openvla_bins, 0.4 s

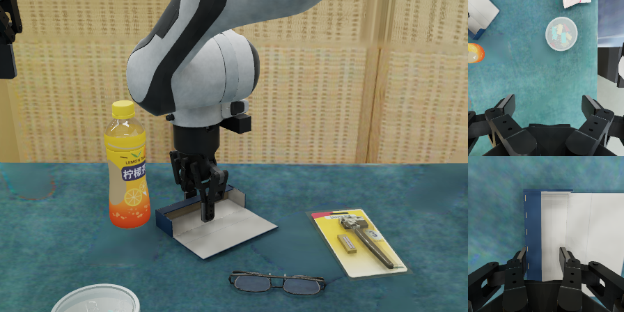R -59 85 916, 1 93 37, 63 29 -72, 40. L -256 -74 548, 0 92 40, -13 40 -91, 85. Camera 459, 0 -92 -39

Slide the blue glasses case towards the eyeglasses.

135 131 122 128 128 128 120 128 128 128 128 128 128 255
